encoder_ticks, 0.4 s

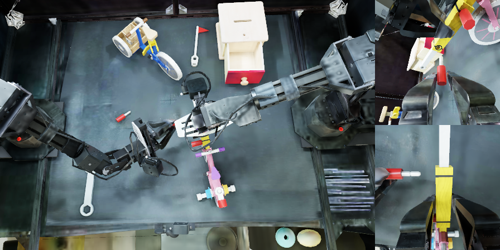R joints 11 11 8 -12 71 94, -47 -71 113, 19 4 -98, 22 -97 1, 21. L joints -28 21 39 111 66 -89, -31 15 107, 51 -84 -17, -47 -11 -87, 13. Camera -290 -27 914, 30 0 -95, -3 -100 -1
2177,2173,2139,1913,2855,3113,21,1725,2286,2491,3315,2802,1037,13

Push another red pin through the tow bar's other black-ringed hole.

2177,2173,2139,1913,2855,3113,0,1745,2294,2464,3327,2788,1049,0
